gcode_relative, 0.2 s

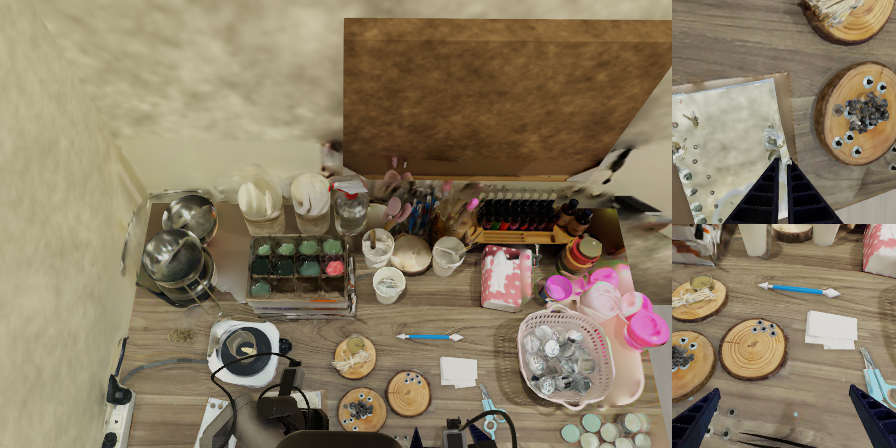R 236 -229 107, 79 10 -60, 16 -99 4, 103. L 256 30 30, 24 -34 -91, -6 -94 34, 8. Camera 67 -28 1336, 45 2 -89, 2 -100 -1

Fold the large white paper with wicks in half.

T2 G91 G1 X-0.9 Y-0.2 Z-3.3 A0.0 B0.0 C0.0 S0.0
